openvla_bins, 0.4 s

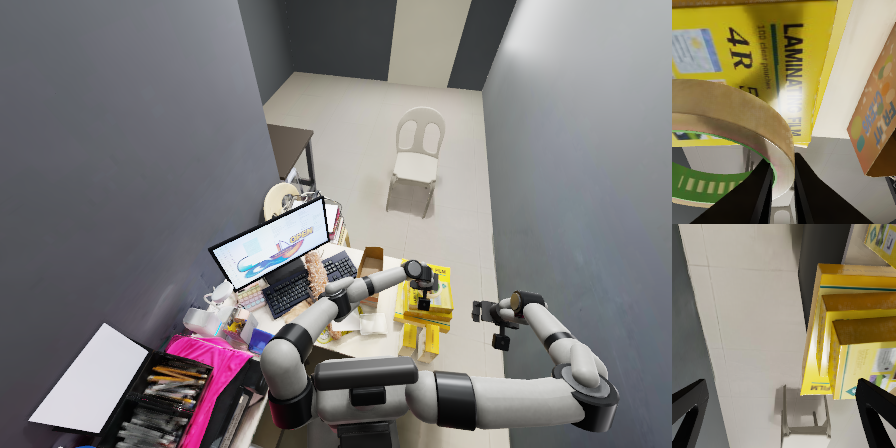R 527 327 956, 6 46 88, -98 -15 15, 89. L 338 242 1111, 6 35 93, -99 -12 11, 12. Camera 1231, -2 -63 -77

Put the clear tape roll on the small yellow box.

128 128 128 128 128 128 255 136 141 146 126 130 129 0
